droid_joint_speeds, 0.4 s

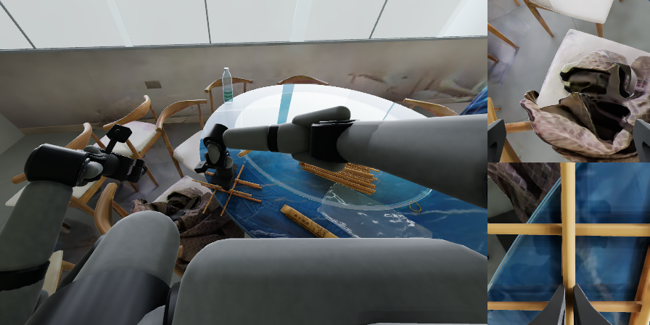R joints -59 -13 -78 -62 53 74 -10, 430 124 26, -1 0 -100, 95 -31 -1, 5. L joints 31 53 62 -146 35 77 -35, 419 420 164, 65 4 -76, -18 -96 -21, 89. Torso joints 589. Base. Camera 61 60 549, 70 0 -72, 0 -100 0

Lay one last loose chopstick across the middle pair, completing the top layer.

[0.00, 0.00, 0.00, 0.01, 0.00, -0.02, 0.01, 1.00, 0.00, 0.00, 0.00, 0.00, 0.00, 0.00, 0.00, 0.01, 0.000, 0.000, 0.000, 0.000]
